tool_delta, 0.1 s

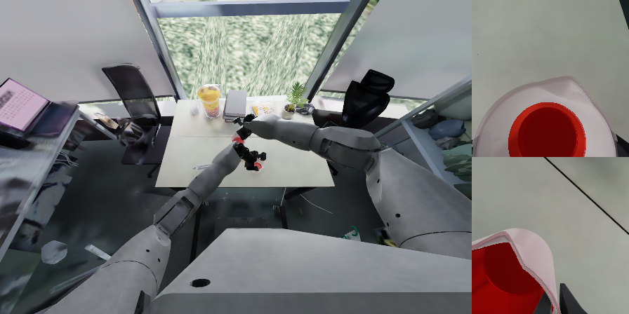R 51 747 514, -17 96 21, 76 -1 65, 6. L 147 791 328, 63 77 -11, -17 -1 -99, 73. Base. Camera 874, 1 90 44, 100 -1 0

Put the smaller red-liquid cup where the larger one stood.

R500500500500500500497 L501499501500500500496 B500500500
